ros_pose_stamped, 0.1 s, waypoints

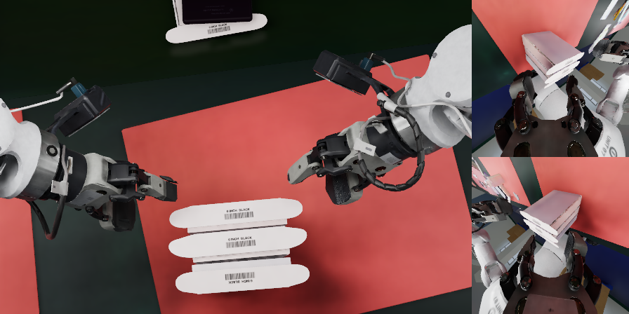R 349 -96 208, -18 65 -74, -18 -76 -63, 61. L 352 106 207, -22 -63 -74, 13 -77 62, 61. Camera 238 15 919, 21 -3 -98, -14 -99 0
right_pose: {position: {x: 0.3489, y: -0.0956, z: 0.2078}, orientation: {x: -0.930, y: 0.055, z: 0.115, w: 0.344}}
right_gripper: {position: 0.0608}
left_pose: {position: {x: 0.3525, y: 0.1057, z: 0.2067}, orientation: {x: 0.933, y: 0.027, z: -0.125, w: 0.336}}
left_gripper: {position: 0.0612}

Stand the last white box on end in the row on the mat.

right_pose: {position: {x: 0.3515, y: -0.1014, z: 0.2099}, orientation: {x: -0.930, y: 0.057, z: 0.115, w: 0.344}}
right_gripper: {position: 0.0602}
left_pose: {position: {x: 0.3566, y: 0.1125, z: 0.2087}, orientation: {x: 0.934, y: 0.028, z: -0.118, w: 0.337}}
left_gripper: {position: 0.0598}
